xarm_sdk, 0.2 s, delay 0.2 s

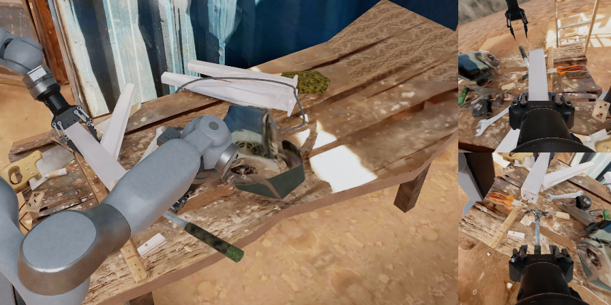R 426 -298 139, 2 41 -91, 92 34 17, 59. L 332 26 120, 20 -70 -69, -97 -3 -25, 54. Camera 61 -996 998, 43 60 -67, 81 -58 0
right.set_servo_cartesian([425.5, -297.9, 139.0, 169.4, -21.7, 114.1])
right.set_gripper_position(495)
left.set_servo_cartesian([332.2, 25.9, 120.4, -160.1, -43.0, -102.1])
left.set_gripper_position(450)

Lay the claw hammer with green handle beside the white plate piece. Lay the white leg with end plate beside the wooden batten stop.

right.set_servo_cartesian([425.2, -297.8, 138.6, 169.5, -21.8, 114.0])
right.set_gripper_position(502)
left.set_servo_cartesian([274.8, -10.2, 117.1, -160.1, -43.3, -106.0])
left.set_gripper_position(109)
